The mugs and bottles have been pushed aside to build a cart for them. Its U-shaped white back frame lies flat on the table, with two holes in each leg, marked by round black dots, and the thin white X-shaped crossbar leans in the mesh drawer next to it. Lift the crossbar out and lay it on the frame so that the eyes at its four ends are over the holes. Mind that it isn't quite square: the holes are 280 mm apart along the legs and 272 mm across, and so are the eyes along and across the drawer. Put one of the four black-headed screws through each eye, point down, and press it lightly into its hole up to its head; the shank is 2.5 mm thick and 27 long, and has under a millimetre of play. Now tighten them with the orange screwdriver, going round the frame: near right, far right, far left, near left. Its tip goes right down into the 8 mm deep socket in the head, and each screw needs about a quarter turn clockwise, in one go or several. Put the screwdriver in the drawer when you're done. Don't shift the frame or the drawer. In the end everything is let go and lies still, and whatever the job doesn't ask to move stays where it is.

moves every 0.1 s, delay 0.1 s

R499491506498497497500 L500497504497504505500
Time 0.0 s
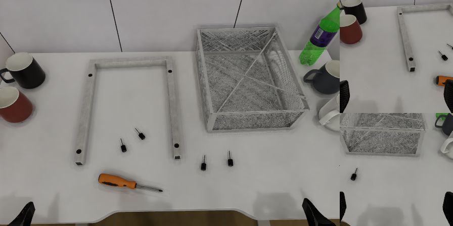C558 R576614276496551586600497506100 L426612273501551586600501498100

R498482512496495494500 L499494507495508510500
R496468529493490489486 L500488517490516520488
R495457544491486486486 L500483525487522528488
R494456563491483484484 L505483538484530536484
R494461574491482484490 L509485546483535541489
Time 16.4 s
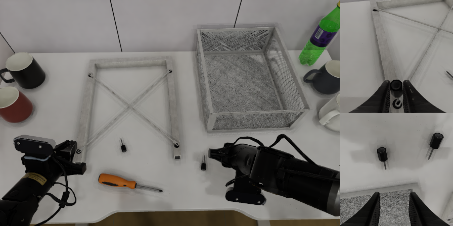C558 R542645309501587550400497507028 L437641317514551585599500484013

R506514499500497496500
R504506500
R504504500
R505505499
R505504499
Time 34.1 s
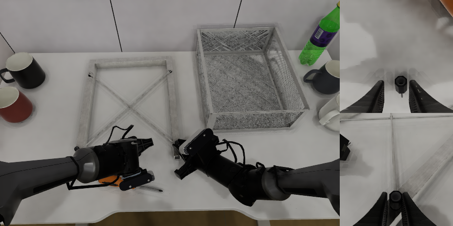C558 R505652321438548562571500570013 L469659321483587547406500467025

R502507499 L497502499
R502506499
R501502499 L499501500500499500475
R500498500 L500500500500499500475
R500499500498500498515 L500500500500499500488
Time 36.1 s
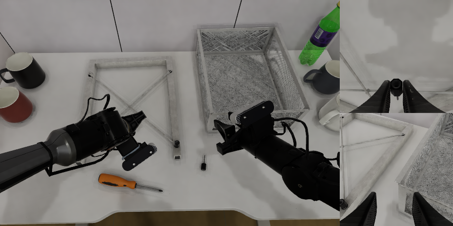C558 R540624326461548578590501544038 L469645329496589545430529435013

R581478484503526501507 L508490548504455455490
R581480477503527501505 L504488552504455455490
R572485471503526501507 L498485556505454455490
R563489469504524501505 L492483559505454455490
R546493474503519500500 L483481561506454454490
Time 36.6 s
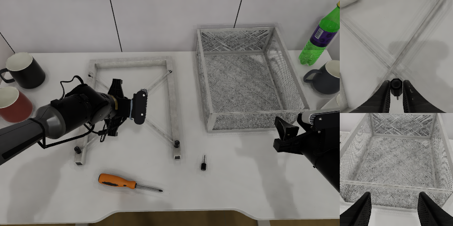C558 R573616318492544590600501508048 L468643350514582555509554416013

R532496479502514500500 L477479562507454454490
R517496488502508500500 L467477562509455454490
R508498495502504500500 L459475562510455454490
R502499499 L450475558511456456490
R501498500 L445474555512457457490
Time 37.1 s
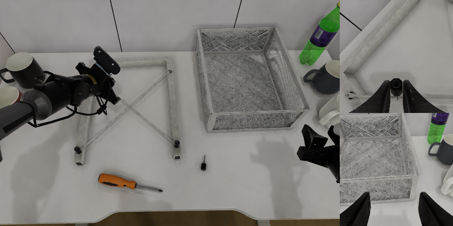C558 R581614313503542591600501496048 L451639374516566574583532454013

R500497501 L449479544512464464490
R500496501 L454483536512471470490
R499497501 L472497523509482481490
R499497501 L487508514507491489490
R499498501 L498506508505497496490
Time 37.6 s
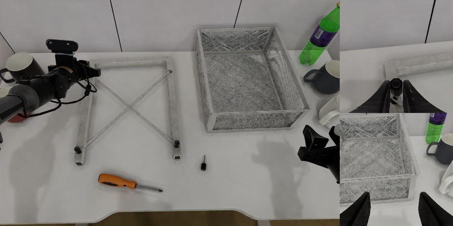C558 R581614313504541591600501495048 L433639386505553585600500495013

L502501504504500499490
L502495503
L502492503
L502493503
L502493502
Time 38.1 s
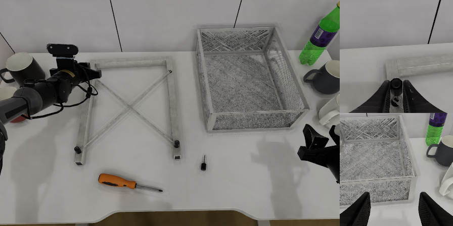C558 R581614313504540591600501495048 L433641386505551586600500495012

L501494502
L501495502
L501495501
L501496501
L501496501
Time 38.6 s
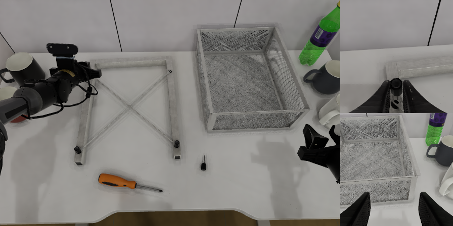C558 R581614313504540591600501495048 L433641386505550586600500495012

L501497501
L501497501
L501497501
L501497501
L501497501
L501498500
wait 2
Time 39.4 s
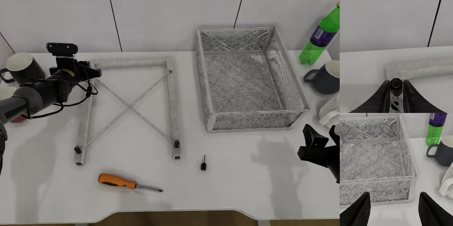C558 R581614313504540591600501495048 L433640387505550587600500495012

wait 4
L498499498
L497497496
L497497497
L497500497
L497505497
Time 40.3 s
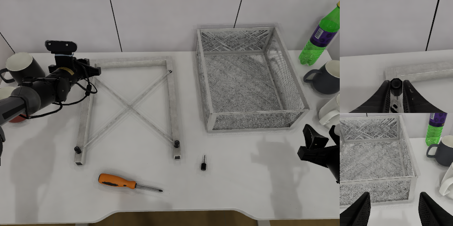C558 R581614313504540591600501495048 L434637387505548587600500494012

L496506497
L497507497
L497507497
L497505498
L497505498
L497505498
L497504498
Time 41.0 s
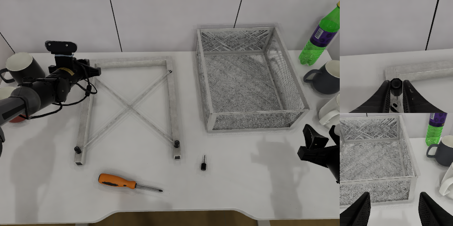C558 R581614313504540591600501495048 L434638386505549587600500494012

L498503499
hold
hold
hold
L498501499
L496500499
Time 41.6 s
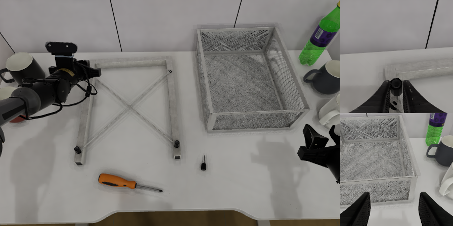C558 R581614313504540591600501495048 L434639386505549587600500494012

L496501499
L498500499
hold
hold
hold
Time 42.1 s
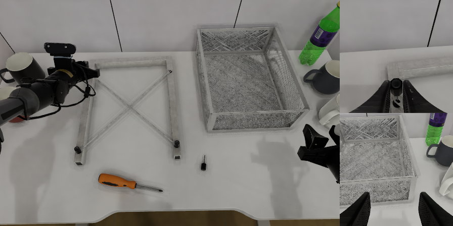C558 R581614313504540591600501495048 L433639385505550587600500494012

hold
L500500500
hold
L500502500
L500502500
L501503500
L500503501
L501503501
L501503502
L501504502
L501505502
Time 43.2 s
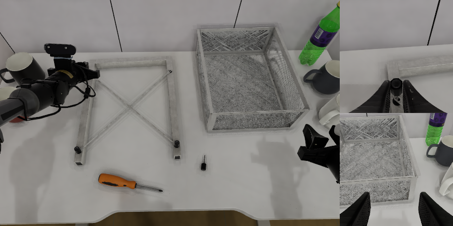C558 R581614313504540591600501495048 L433640385505550586600500494012

L501506502
L500508501
L500508501
L501508502
L500508502
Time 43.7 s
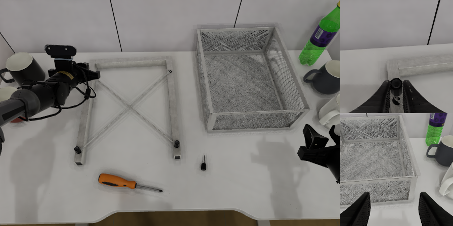C558 R581614313504540591600501495048 L433641385505550587600500494012

L500508501
L500507501
L500508502
L500507502
L500507502
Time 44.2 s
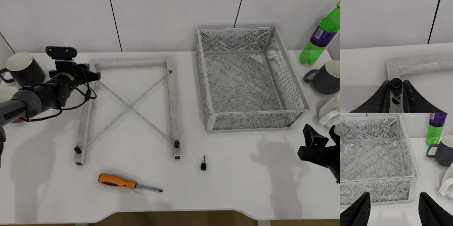C558 R581614313504540591600501495048 L433642385505549587600500494012

L500507501
L500507501
L500507501
L500507501
L500506500
L499505500
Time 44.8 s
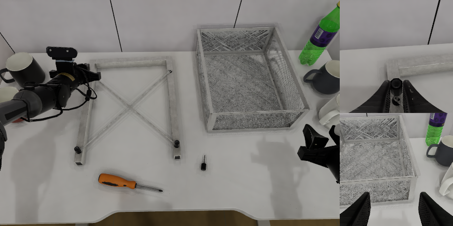C558 R581614313504540591600501495048 L433642386505549587600500494012

L499504500
L499503500
L499502500
L500500500
hold
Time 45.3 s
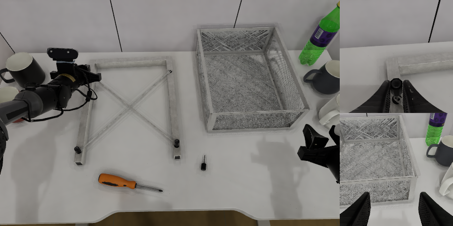C558 R581614313504540591600501495048 L433643386505549587600500494012

hold
L500500500
L499501501
L499502501
L499503501
L500502501
L499503501
L500504501
L500505501
L500505501
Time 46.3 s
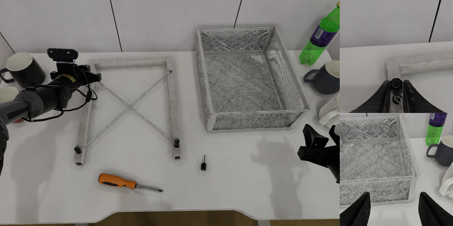C558 R581614313504540591600501495048 L433644386505549587600500494012

L500505500
L500503500
L500502500
L500502499
hold
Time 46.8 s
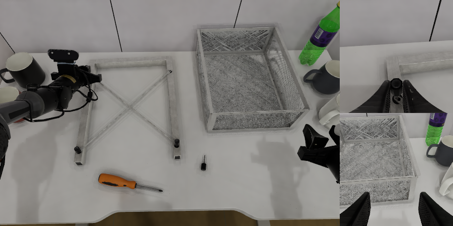C558 R581614313504540591600501495048 L433645386505549587600500494012

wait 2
L500505500
L500509500
L500513500
L500514499
L499513499
L499512499
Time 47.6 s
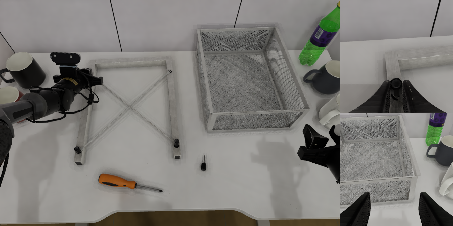C558 R581614313504540591600501495048 L433649386506549587600500494012

L499510499
L499508498
L499505498
L499505498
L499505498
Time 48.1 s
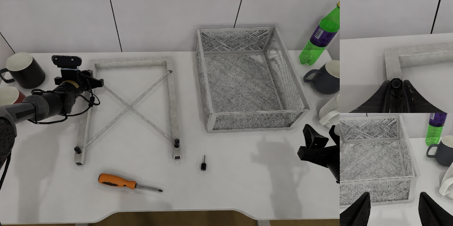C558 R581614313504540591600501495048 L433650386506549587600500494012

L499505498
L499501500
L499498501
L499498501499499500514
L499498500499499500514
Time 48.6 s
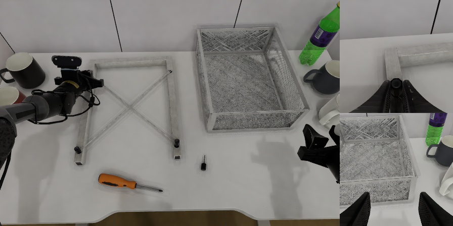C558 R581614313504540591600501495048 L433650386506549587600500494015

L499498501499499500511
L500495502
L501493503
L501492503
L501493503
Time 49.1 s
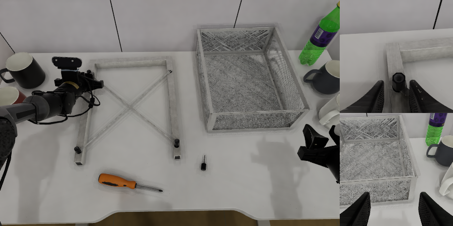C558 R581614313504540591600501495048 L432652386505551586600500495026

L501477499
L500460496
L514450491500506505500
L529448488500512510500
L555465482498523520500
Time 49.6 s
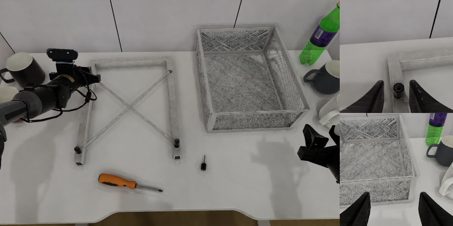C558 R581614313504540591600501495048 L434640383506552585600504491026

L576482478497532528500
L586494471497539534500
L587497467499541537500
L583496461501543538500
L580495457503544538500
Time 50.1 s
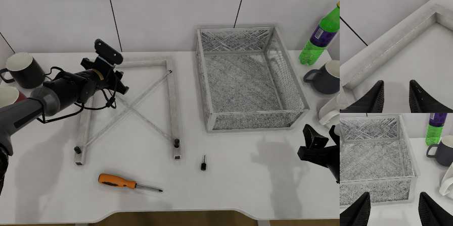C558 R581614313504540591600501495048 L468637373523564573571540442026

L575495450505546539500
L571496446506547540500
L564498443508548540500
L559499441509548540500
L552500440510548540500
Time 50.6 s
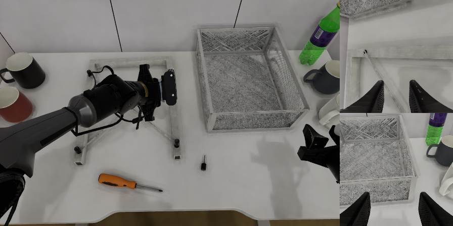C558 R581614313504540591600501495048 L498638351530577557491561421026

L547501439510548539500
L540504439510548539500
L536507438510548540500
L530508439511548540500
L526508439512548540500
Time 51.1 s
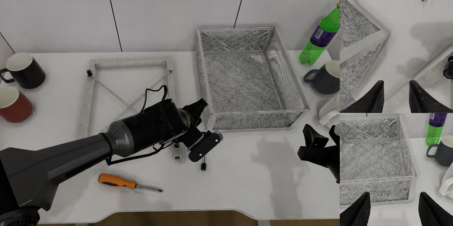C558 R581614313504540591600501495048 L517639325522586546417542462026

L520507443512545538500
L516507446512542536500
L510517464509529526500
L505527480507518516500
L500522494504508508500
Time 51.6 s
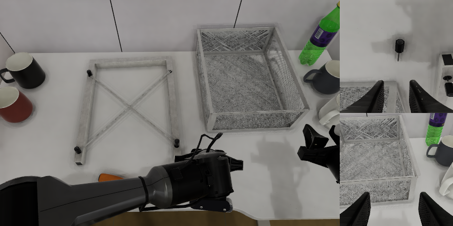C558 R581614313504540591600501495048 L524644305511588547401504514026

L498514499503504505500
L501505499502502502500
L502502499
L502502498
L501502499
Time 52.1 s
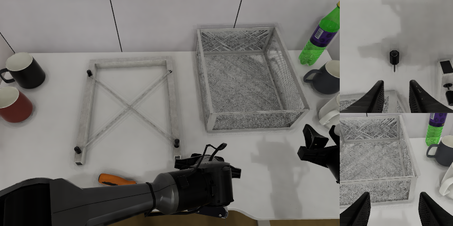C558 R581614313504540591600501495048 L523647305508587548401500517026

L501502499
hold
hold
hold
hold
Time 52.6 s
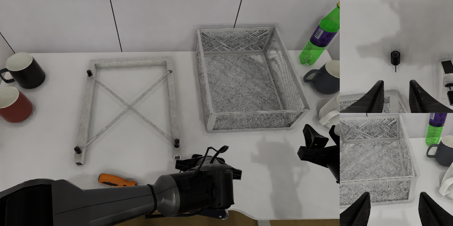C558 R581614313504540591600501495048 L523648305508587549402500517026

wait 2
L501512503
L502524507500501500500
L502529508
L501526509
L500519507
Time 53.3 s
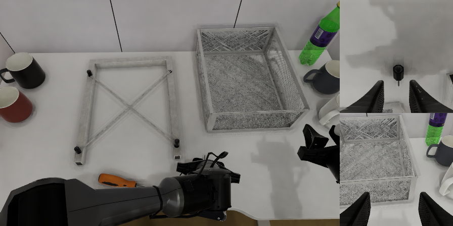C558 R581614313504540591600501495048 L524656306509587549402499519026

L499515506
L499508504
L498503504
L498500505
L497500505
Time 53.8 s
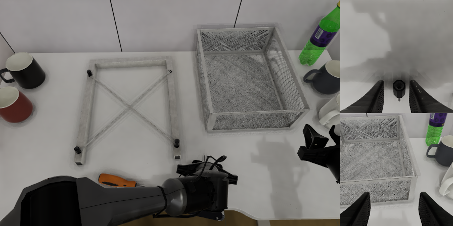C558 R581614313504540591600501495048 L525660306509587549402500519026

L497500504
L498500504500499499474
L498499503500499499474
L499499502500500500488
L499499501500500500488
L499499501500500500488
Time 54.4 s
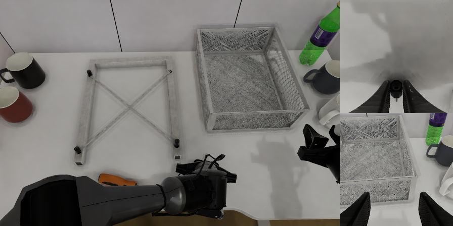C558 R581614313504540591600501495048 L524660307509587549402500519013

L499482500
L499464499
L501445503497496494490
L501432507494490489490
L503435517486479476490
L504442525480470466490
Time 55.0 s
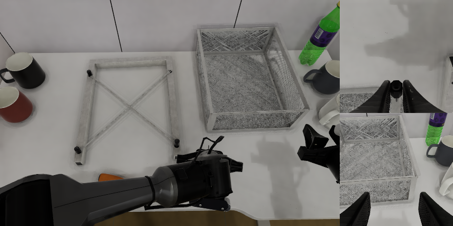C558 R581614313504540591600501495048 L525641310516587546401513510013

L506448534476464459490
L510450539475462455490
L514452547475462453490
L514454553475462453490
L509463563474461454490
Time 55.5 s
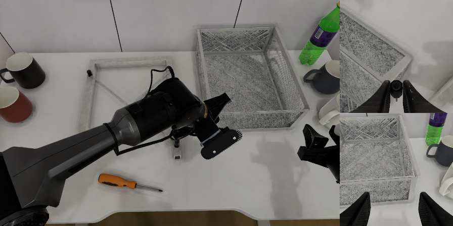C558 R581614313504540591600501495048 L526624329544583535435556449013

L505474570472460455490
L496490576471460457490
L489500581471460459490
L479509582473461461490
L472514581474463463490
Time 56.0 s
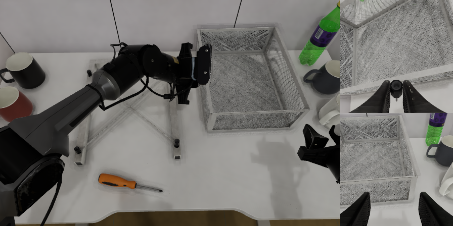C558 R581614313504540591600501495048 L520623361565565540510545411013

L465516575477465466490
L461517570478467468490
L465516557483472474490
L471516545487478478490
L486517526493487486490
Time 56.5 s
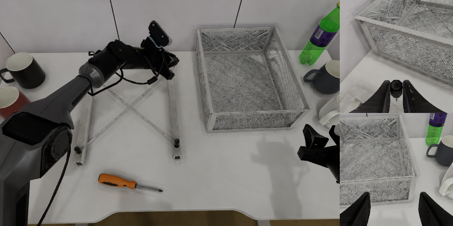C558 R581614313504540591600501495048 L502635387565554553560507420013

L496519514498493492490
L503510506501497496490
L504503502
L505498501
L505495501
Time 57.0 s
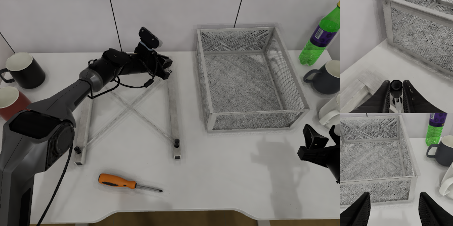C558 R581614313504540591600501495048 L500641391565551557565501424013

L505495500
L505495500
L505496500
L504497500
L503497500
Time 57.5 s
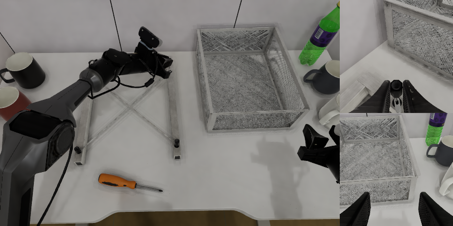C558 R581614313504540591600501495048 L501641391565550557566500425013

L502497500
L501498500
hold
hold
hold
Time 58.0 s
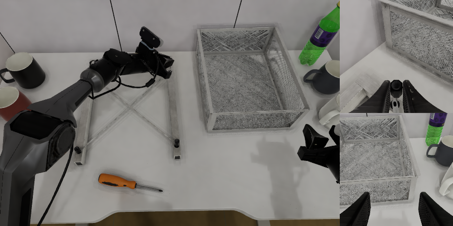C558 R581614313504540591600501495048 L501640391565550557566500425013

hold
L499501502
L499504503
L499506502
L499507501
L498505501
L498505500
